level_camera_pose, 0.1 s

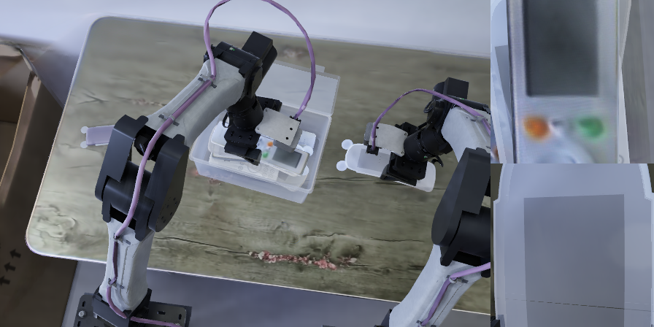R 302 923 357, -30 95 6, 29 2 96, 60. L 33 853 370, 29 94 -16, -39 -4 -92, 76. Camera 949, 0 93 36, 100 0 0
R576731339470595506529502596060 L508713343529594484461496408076

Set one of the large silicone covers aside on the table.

R576734340471595509529500596044 L507719344528595488462499407076
